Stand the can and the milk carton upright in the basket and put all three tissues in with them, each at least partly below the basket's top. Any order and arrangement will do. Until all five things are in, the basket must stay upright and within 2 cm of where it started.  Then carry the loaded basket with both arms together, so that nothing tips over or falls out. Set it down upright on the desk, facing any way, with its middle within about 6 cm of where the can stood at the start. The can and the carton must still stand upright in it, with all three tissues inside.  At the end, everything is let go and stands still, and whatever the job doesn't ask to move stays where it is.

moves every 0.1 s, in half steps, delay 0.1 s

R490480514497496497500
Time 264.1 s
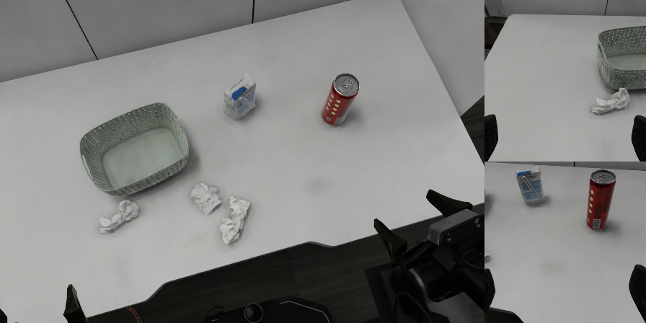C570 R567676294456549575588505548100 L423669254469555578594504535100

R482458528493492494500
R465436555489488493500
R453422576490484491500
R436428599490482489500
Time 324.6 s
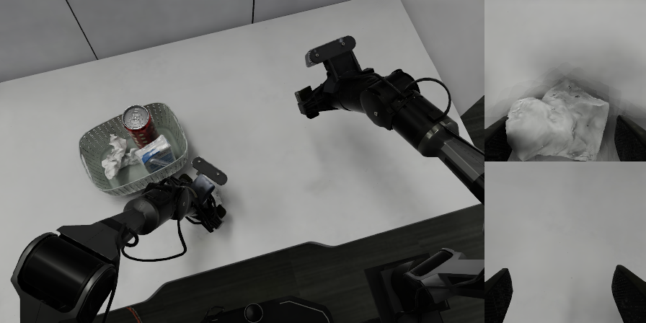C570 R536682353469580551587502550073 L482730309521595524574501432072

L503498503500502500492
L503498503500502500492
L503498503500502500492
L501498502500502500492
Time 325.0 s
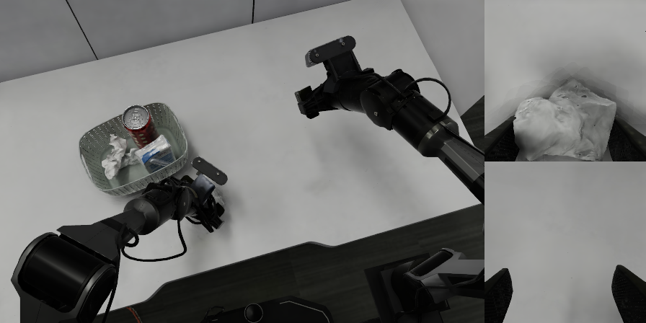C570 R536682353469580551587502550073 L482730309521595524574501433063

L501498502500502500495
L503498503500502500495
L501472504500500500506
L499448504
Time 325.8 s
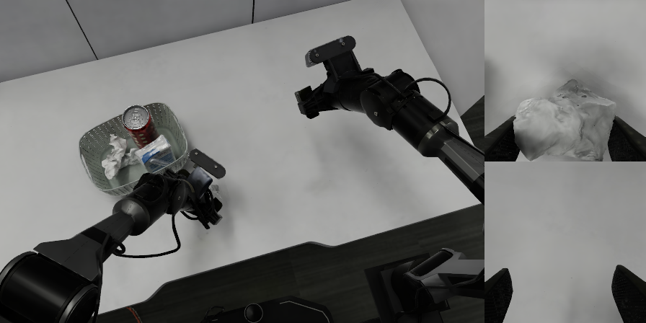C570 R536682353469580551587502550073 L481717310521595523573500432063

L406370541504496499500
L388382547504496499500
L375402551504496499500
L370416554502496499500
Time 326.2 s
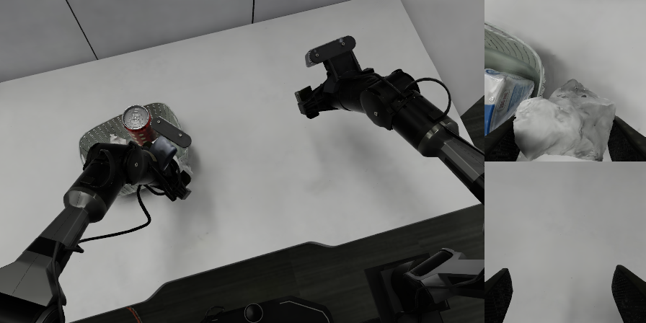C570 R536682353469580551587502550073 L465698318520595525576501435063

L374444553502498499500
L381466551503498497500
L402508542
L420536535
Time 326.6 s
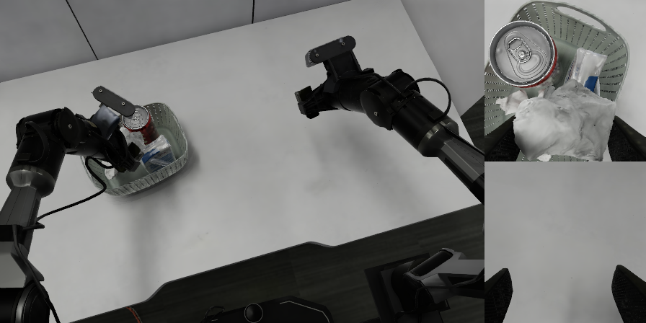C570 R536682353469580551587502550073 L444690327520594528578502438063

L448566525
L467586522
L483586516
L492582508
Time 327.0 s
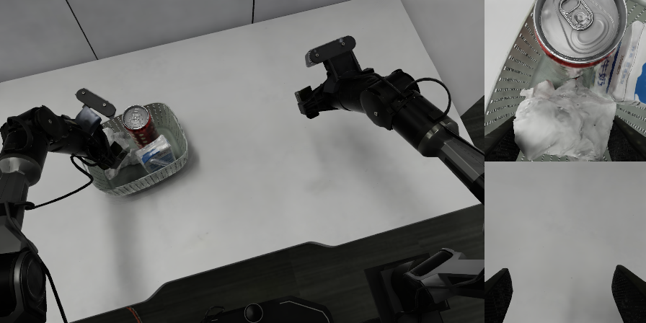C570 R536682353469580551587502550073 L435702331522594527578500437063

L497562505
L497546505
L497524503
L498512499
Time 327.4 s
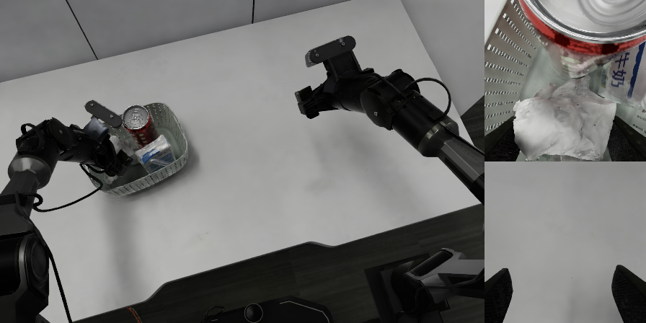C570 R536682353469580551587502550073 L435712331522594528577501437063

L499508496
L499508496
L499508496
L499506496
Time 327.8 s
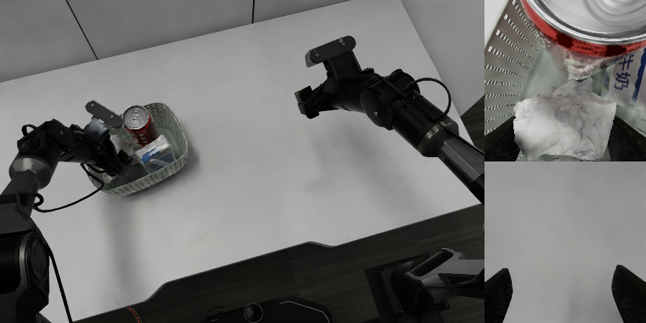C570 R536682353469580551587502550073 L435713332522593529577501437063

L499504496
L500504494
L500504494
L499504496
L499504496
L499504496
L499504496
L499504496
L499504496
L499504496
hold
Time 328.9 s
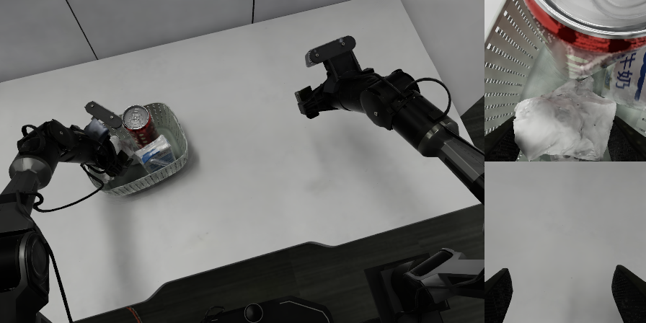C570 R536682353469580551587502550073 L435714332522593528578501437063

hold
hold
hold
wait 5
L500498500499498502514
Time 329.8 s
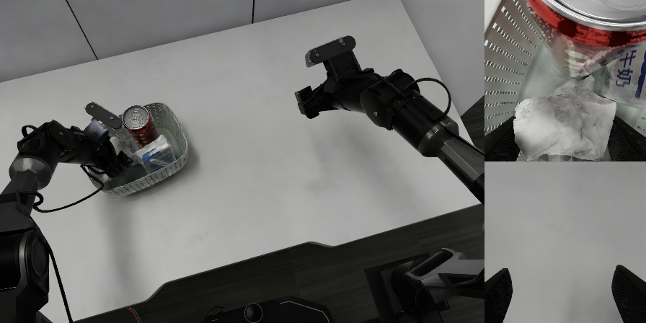C570 R536682353469580551587502550073 L435714331522593528578500437063

L500498500499500502514
R476506496498500501500 L498472499500500500508
R452512493494500500500 L495446497
R420520489489500501490 L486422490498480491500
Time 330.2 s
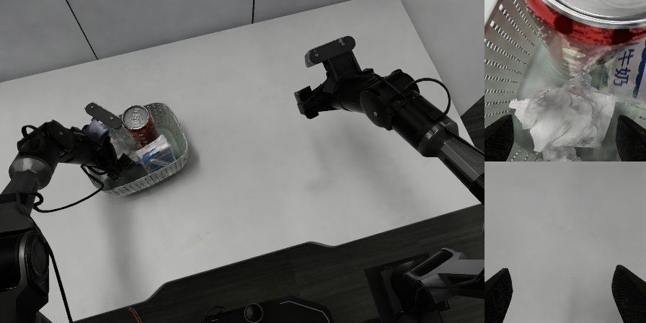C570 R534682352469580551587503549073 L435713330523594526578499437076

R400528488485500500490 L474404489497458481500
R379536482479500501487 L465414482494438469495
R363542480475502502491 L464428480493428463495
R355544478471502501487 L464444478492422459492
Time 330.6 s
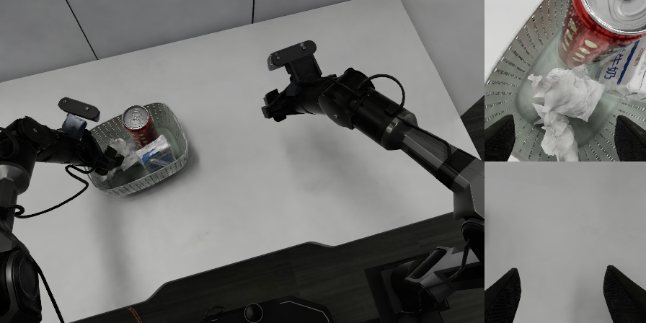C570 R517686350467583544587509549058 L430701328527592529590487457073

R353544475469502500490 L466456472490422458492
R356544472469502500487 L463466467489422456492
R359544471471502501491 L462468465489422456492
R377540471475502502491 L455478461490424458492
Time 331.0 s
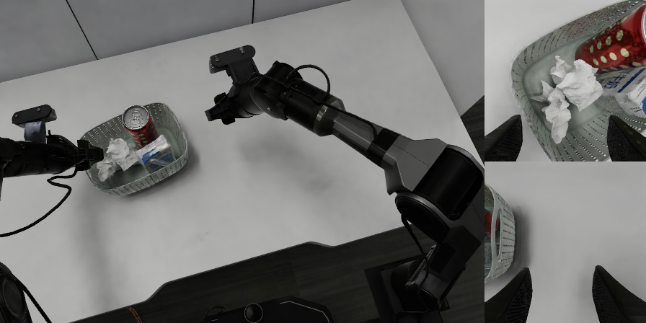C570 R492692347466589532587516547042 L423695323532587537594465501061

R393534474479502501494 L451486458490426460492
R421528479484502500500 L461506469495450474492
R439522482488502499500 L475524479498474485492
R466516487490502497500 L488518493501492496492
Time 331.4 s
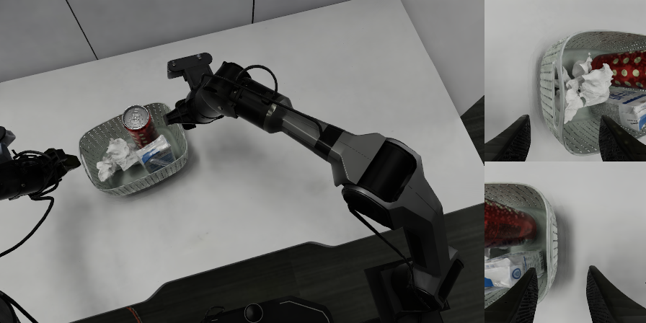C570 R475697344465591523587522545035 L415695316534583544578449537049

R484512490495500497500 L494508500502498501492
R496508493 L495502505501498502492
R498508493 L495500505501498502494
R498508493 L495500503
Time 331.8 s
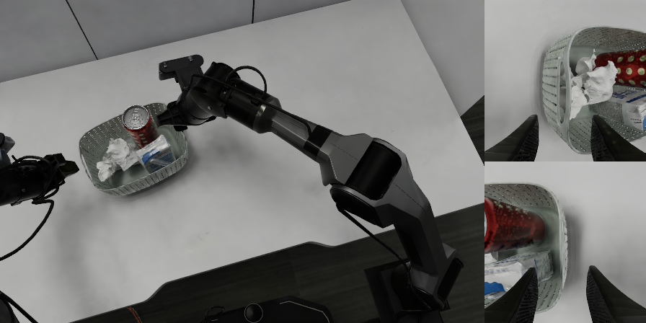C570 R472697343465591522587523544035 L415697316535583544576448538037

R498508493 L495500503
R498508493 L495500503
R498508493 L497500503
R497506495 L495500503
R499504498 L495500503
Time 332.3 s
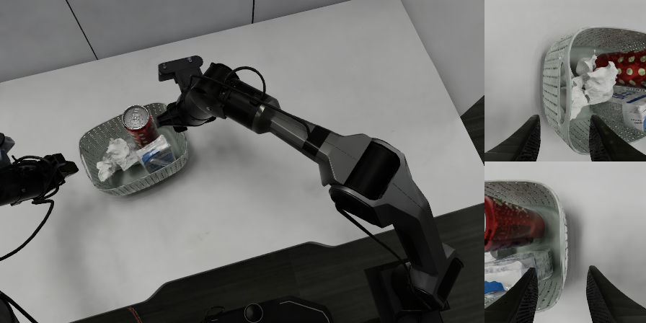C570 R472698343466592521587522544035 L415697316535583544576448538035

L497500503
L497500503
L495500503
L497500503
L497500503
L497500503
L497500503
L497498503
L497498503
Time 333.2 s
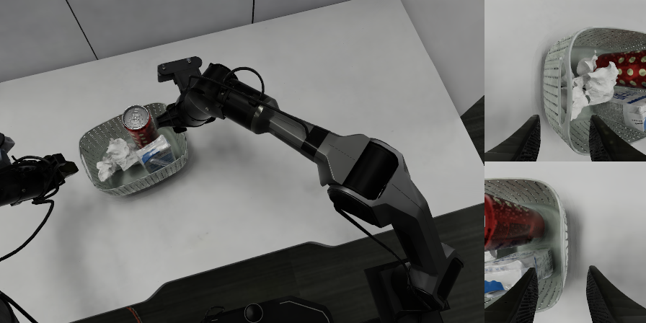C570 R472698342466592521587522544035 L415697316534583544576448538035

hold
hold
R493520504 L505516512
R485540510 L515534523
R477560517 L522552533
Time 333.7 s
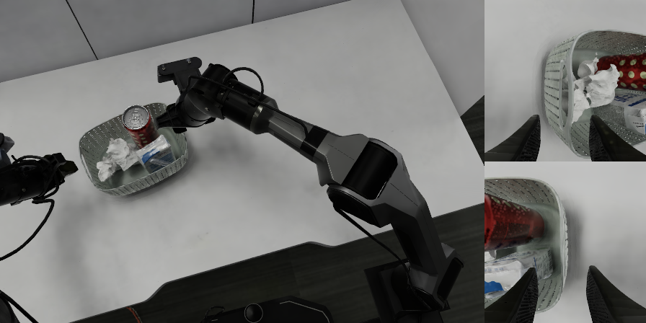C570 R472700342467592520587522544035 L414698317534583545576448539035

R470568521 L529562537
R472558519 L524556533
R476544519 L519546528
R484520514503500505466 L512526516502500501465
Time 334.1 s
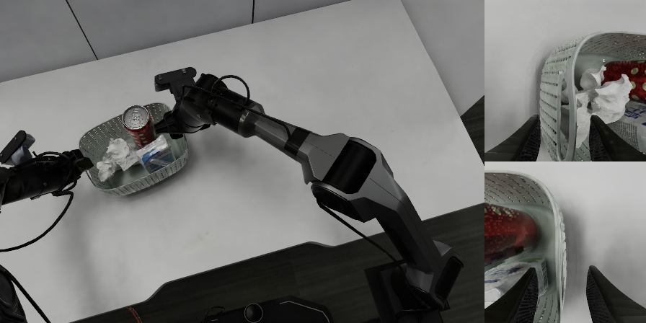C570 R469712344468593519588521544035 L418707322533583545576448539035

R489502511503500505466 L506510508502500501465
R494494509503500505481 L503502503502502501481
R496494507 L501506498
R496494507 L501506498
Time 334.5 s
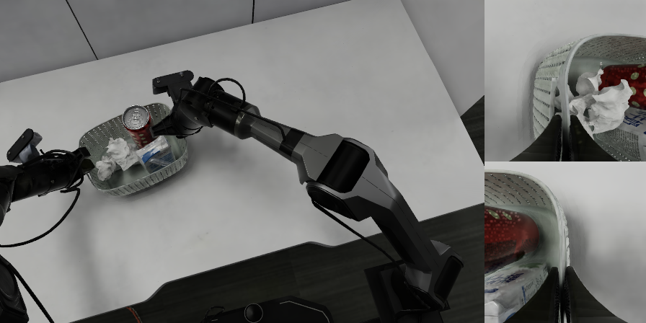C570 R467714344468593519587522544002 L420709324534582546576447539004

R496494507 L501506498
R491468512506500508498 L500490500
R488442515510500511498 L499476502502502501497
R486422515509500513498 L499458504
R485400517511500513498 L497442505
R485394517510500515498 L497434505506502502497
R486398515510502515498 L498436506506500502497
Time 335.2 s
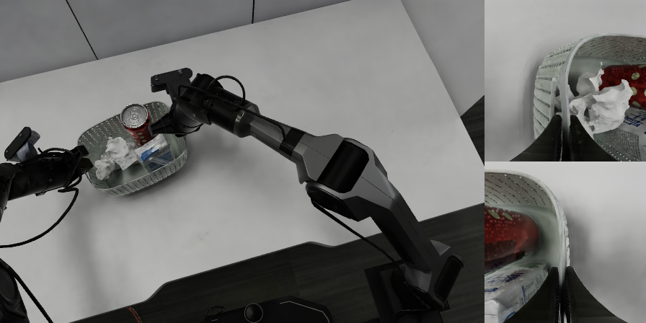C570 R467711344468593518587521544002 L420706323534583545575447539004

R486414513510502515498 L498452506
R488426513511502513498 L500464506
R488434513509502515498 L500472506
R490436516509502515498 L498474506
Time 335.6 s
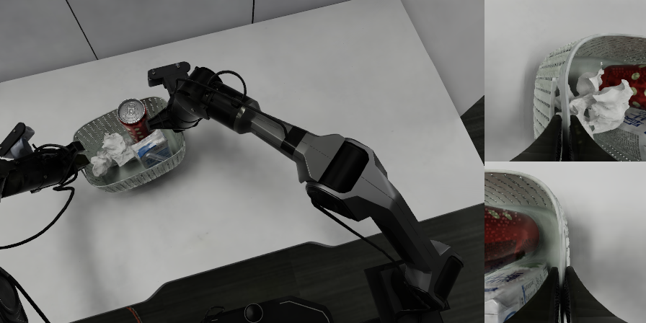C570 R467707344468593518587521544002 L420702324534582546575447540004

R488436515510502515498 L498474506505502503497
R486438515510502515498 L498474506505502503497
R486438515510502515498 L498474508505502503497
R486438515510502515498 L498474508505502503497
R488438515510502515498 L498474508505502503497
R488438515510502515498 L496474507505502503497
R488438515510502515498 L496476507505502503497
R486438515510502515498 L498474508505502503497
R486438513510502515498 L498474508505502503497
R488440513510502515498 L498476508
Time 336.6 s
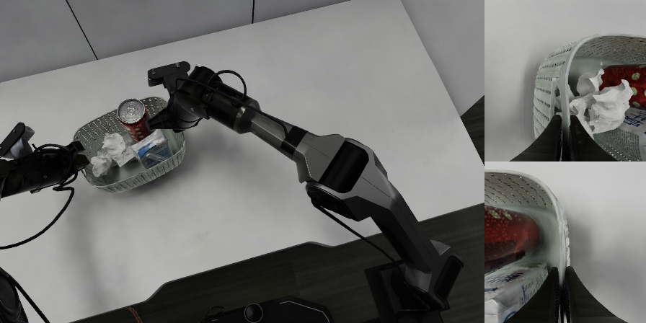C570 R467706344468593518587521544002 L420702323534582546575447540004

R488442513509502515498 L496476507
R488444513509502515498 L496476507
R488444513509502513498 L498476508
R488444513511502513498 L498478508
R488444513511502513498 L498478508
R488444513509502515498 L497478505
R488444513509502515498 L497478505
R488444513509502513498 L497478505
R488446513509502513498 L498478506
R488444513509502513498 L498478506
R489448511509502513498 L498482506
R489448511509502513498 L498484506
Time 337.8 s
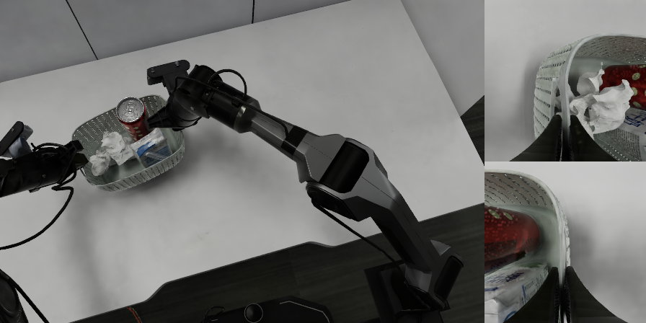C570 R466705345467593519587521545003 L419701324533582546575448540004

R489450511509502513498 L499484504
R491450512509502513498 L499484504
R506450516509502513498 L516484510
R523452523509502513498 L533484515
R546454529509502513498 L556484521
R562458537510502511498 L574484526504500501497
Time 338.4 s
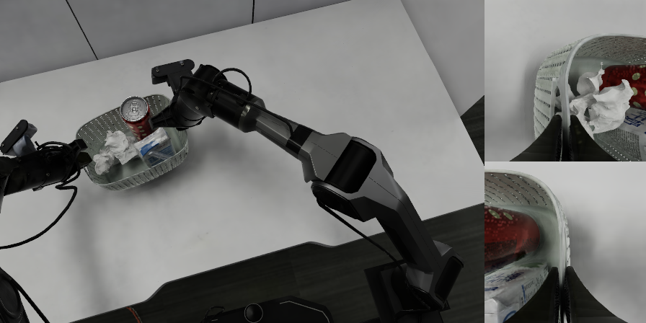C570 R470705345468593519587521544003 L422700325534582546576447539004

R582462543510500511498 L596486530
R596464544510500511498 L610488531504498499497
R608468545510500511498 L619488534
R614468547510502509498 L625486535
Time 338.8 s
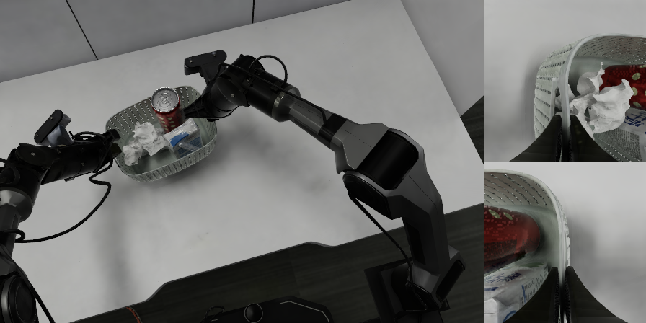C570 R486704350468593519587521544003 L438700329534582546576447539004

R615470549510502509498 L627484538504500499497
R617470552510502509498 L627482542
R619472552510502509498 L629484543506502500497
R620472553511502507498 L629482543507500498497
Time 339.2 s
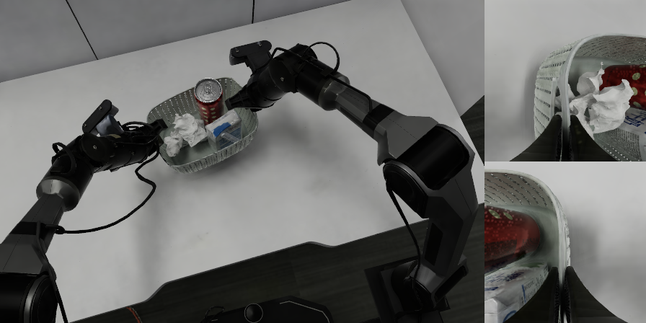C570 R506704355468593519587521544003 L459700335533582546575447539004

R623474551512502507498 L631480543507502498497
R623474551512502507498 L631478543507502498497
R623474551511502505498 L632478541506502500497
R625474552511502505498 L632476539507500498497
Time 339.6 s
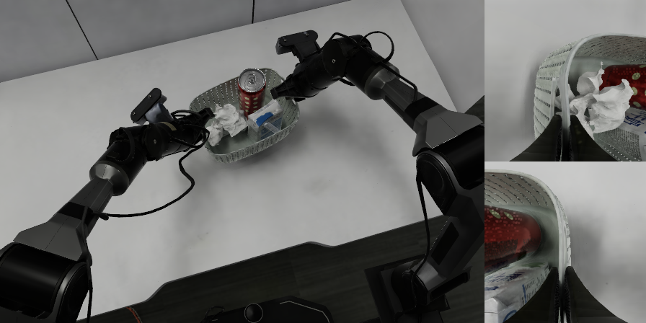C570 R528704361467592519587522544003 L481700341534582546575447539004

R626476548512502503498 L633476538
R629478545510502503498 L634476534
R627478542508502502498 L634476532503502497497
R627478542508502502498 L632474531
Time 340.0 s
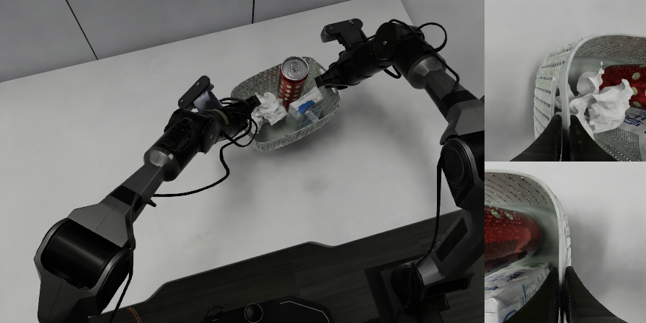C570 R549704368466592520587522544003 L502700347534582547576447538004

R617480542508502500498 L622476531
R607484541508500502498 L613478528
R586502535508500502498 L593496523
R570518531508500502498 L576510518
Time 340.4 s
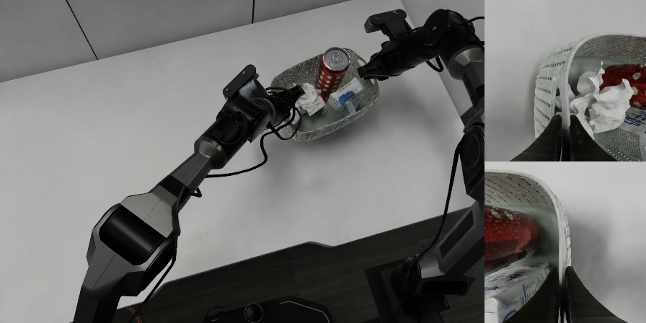C570 R569703373467592521588521543003 L522700353534581547576446537004

R545530524506500502498 L551524511
R527536524506500502498 L535530509
R511540513503500503498 L515536504500500500497
R506544502499500502498 L505544497497500503497
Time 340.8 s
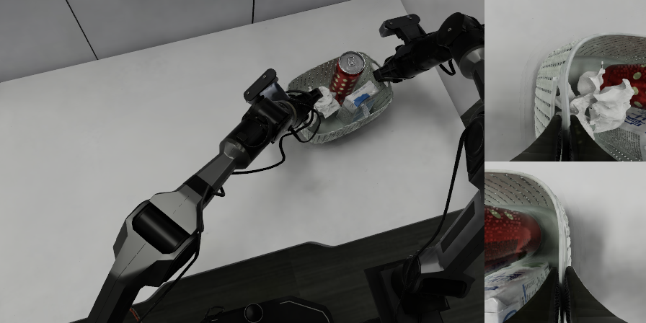C570 R577710374467592519587522544003 L530707354534582546576447539004

R504526501499502502532 L503526497499500502531
R502510501501502502532 L501512498501500502531
R501510498499500502522 L501514496499500502521
R500512494498498501505 L493522494497500505500
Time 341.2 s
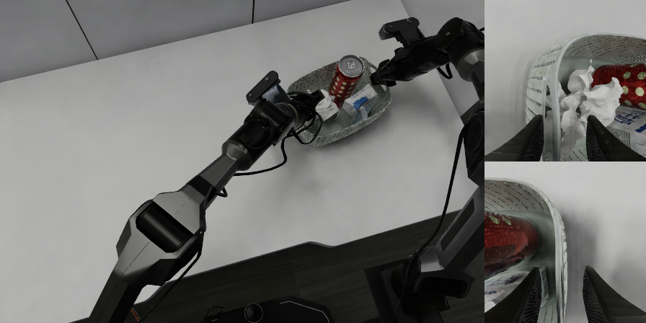C570 R577713376467592522588521543031 L531708355535581547575446538032

R498512491 L495520495
R498512491 L497514497
R498512491 L497508497
R498512491 L497508497
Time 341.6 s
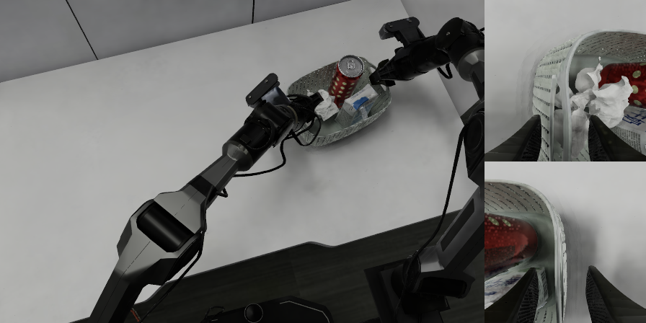C570 R577713376467592522588521543034 L530710354534582546576447538034

R500512492 L497508497
R500512492 L498504499
R500512492
R498512491
